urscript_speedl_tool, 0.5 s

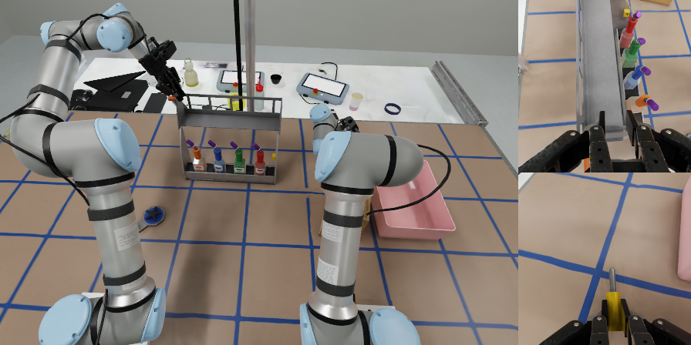R 406 903 852, 55 82 14, 25 0 -97, 18. L -281 615 857, 50 86 -12, -12 -7 -99, 28. Camera 949, 1 78 63, 100 -1 0

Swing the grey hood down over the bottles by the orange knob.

speedl(in_tool([0.000, 0.000, 0.000, 0.00, 0.00, 0.00]), a=5) # right
rq_move(255) # right
speedl(in_tool([-0.008, -0.008, -0.030, 0.06, 0.07, 0.00]), a=5) # left
rq_move(174) # left
